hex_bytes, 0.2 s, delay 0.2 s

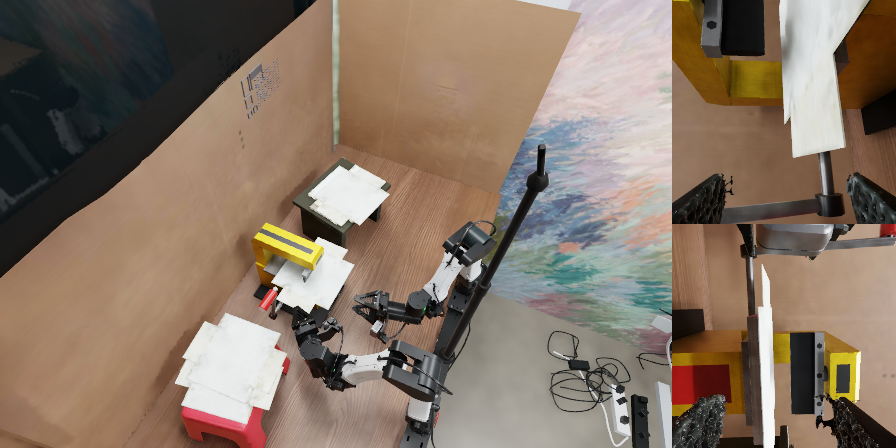R 68 1170 596, -98 -3 19, 3 -100 1, 54. L -107 1164 550, -38 14 92, 11 99 -10, 63. Camera 1367, 0 79 61, 100 0 0

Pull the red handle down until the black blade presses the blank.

8807FE7C27FA7DF7FC66778D6C17746FB66E7A24C7
